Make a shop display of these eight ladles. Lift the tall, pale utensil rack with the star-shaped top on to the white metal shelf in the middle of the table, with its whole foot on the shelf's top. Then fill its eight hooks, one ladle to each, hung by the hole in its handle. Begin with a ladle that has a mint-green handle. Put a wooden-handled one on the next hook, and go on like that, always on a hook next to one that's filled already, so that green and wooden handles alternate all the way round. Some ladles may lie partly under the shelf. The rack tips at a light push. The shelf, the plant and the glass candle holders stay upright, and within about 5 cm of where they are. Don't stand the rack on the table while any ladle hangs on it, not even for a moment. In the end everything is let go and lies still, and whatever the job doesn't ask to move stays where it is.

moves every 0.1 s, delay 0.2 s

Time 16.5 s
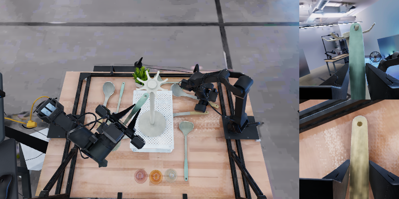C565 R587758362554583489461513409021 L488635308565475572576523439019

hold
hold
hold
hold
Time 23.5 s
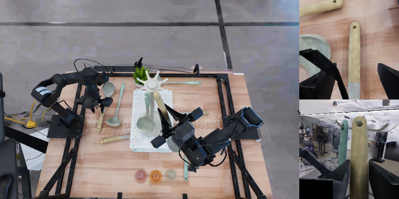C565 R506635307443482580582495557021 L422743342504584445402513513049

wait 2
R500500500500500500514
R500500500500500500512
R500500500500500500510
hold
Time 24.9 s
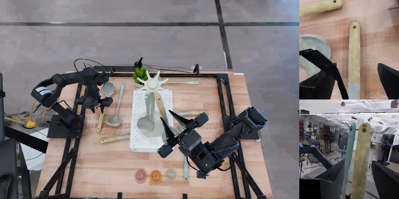C565 R509637298434481573576485564031 L422743342504584445402513513049

R490546459527477478500
R492547462526475478500
R496548465525473476505
R498551466524472474505
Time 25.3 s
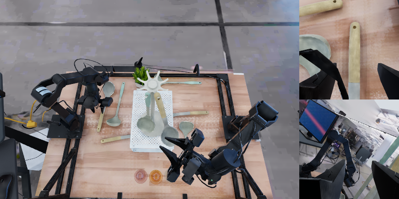C565 R507652280412484544544443569031 L422743342504584445402513513049

R501553468522472473506
R503553469521472472500
R507553472520472472506
R511553474519473472500
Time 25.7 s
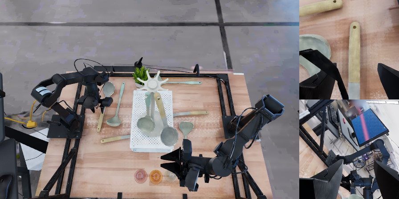C565 R506673266401512505492416554037 L422743342504584445402513513049

R515555478517474471506
R517557480515475470500
R524560486511478469506
R529561490509480468500
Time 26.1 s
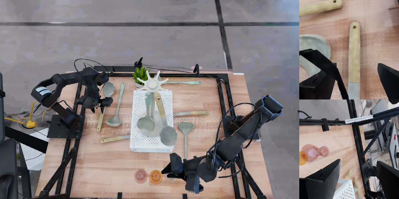C565 R511695257418553478443421521044 L422743342504584445402513513049

R536561499506488468500
R540560506505494469500
R542557517504501470500
R542555525504505470500
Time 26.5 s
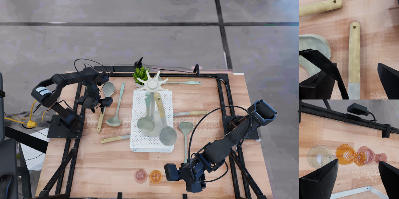C565 R524719255455584470412452498049 L422743342504584445402513513049

R534545528503507475500
R526536528502507479500
R516524522501505486500
R512517516500503490500
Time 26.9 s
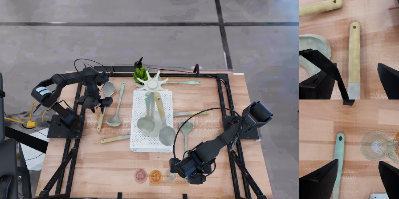C565 R539738264488596475401488503049 L422743342504584445402513513049

R506510510499502494500
R504507506499502496500
R501503503
hold
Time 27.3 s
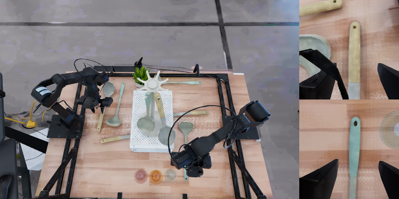C565 R543744270499597475400501508049 L422743342504584445402513513049

hold
hold
hold
hold
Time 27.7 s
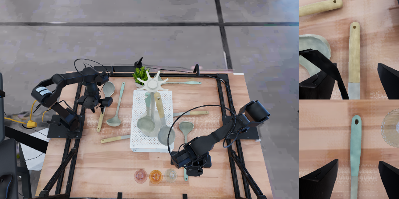C565 R544744270500597475400502509049 L422743342504584445402513513049

hold
hold
hold
hold
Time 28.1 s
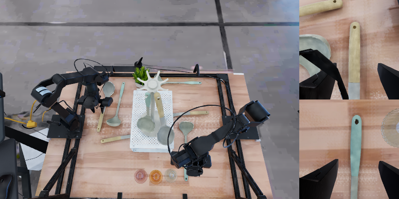C565 R544744270500597475400502509049 L422743342504584445402513513049

hold
hold
hold
hold
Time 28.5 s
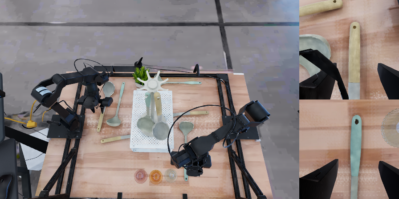C565 R544744270500597475400502509049 L422743342504584445402513513049

hold
R500506499
R500512499
R500521498500499499489
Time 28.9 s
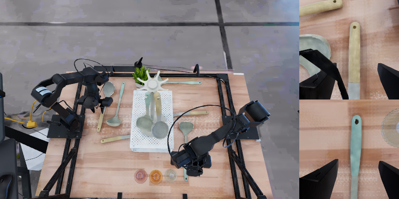C565 R544745270500597475400502509049 L422743342504584445402513513049

R500526496500498499489
R500524496499499500491
R500518497
R500513497
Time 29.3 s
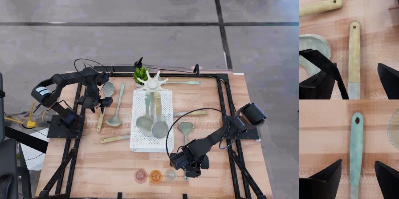C565 R544753269500597475400503508039 L422743342504584445402513513049

R500511498
R500508498
R500505499
R500504499
